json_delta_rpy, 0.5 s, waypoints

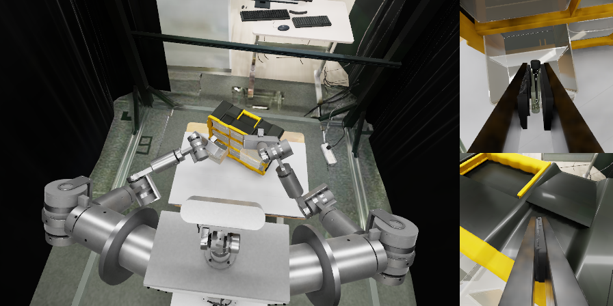R 607 -109 318, 80 6 -60, 6 -100 -1, 0. L 601 122 159, 42 -24 -88, -55 -83 -4, 8. Camera -170 -16 1394, 52 3 -86, 11 -99 3

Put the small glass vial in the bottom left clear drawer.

{"left": {"position": {"x": 19.0, "y": -2.3, "z": -5.2}, "rotation": {"roll": -3.4, "pitch": -1.5, "yaw": 7.8}, "grip": 0.04}}
